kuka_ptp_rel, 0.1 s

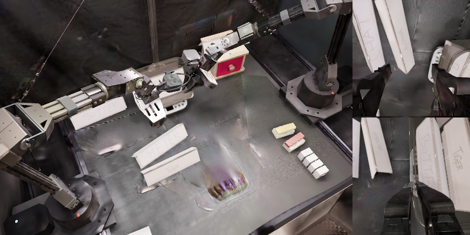R joints -31 10 24 54 24 -72, 198 -8 117, 3 71 -71, 100 -5 -1, 3. L joints 19 -9 28 0 57 18, 121 146 155, 5 -21 -98, 100 0 5, 63. Camera -388 331 928, 50 -26 -82, -46 -89 0

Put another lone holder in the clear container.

R: GRIP(0.0)
L: PTP_REL {A1 -1.26, A2 -0.07, A3 0.45, A4 0.11, A5 -0.28, A6 -1.12}
L: GRIP(64.2)
